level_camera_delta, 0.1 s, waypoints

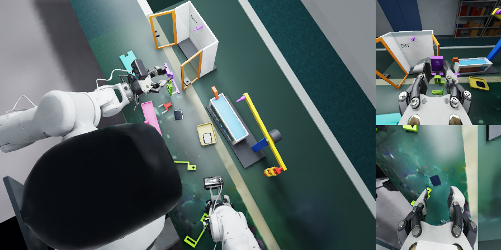R 113 1106 -41, -3 97 25, 99 0 13, 50. L -78 980 434, 90 0 44, 44 0 -90, 26. Camera 1213, 0 97 23, 100 0 0

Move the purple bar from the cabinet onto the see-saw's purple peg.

R499500500500500500499 L530496452500499499474
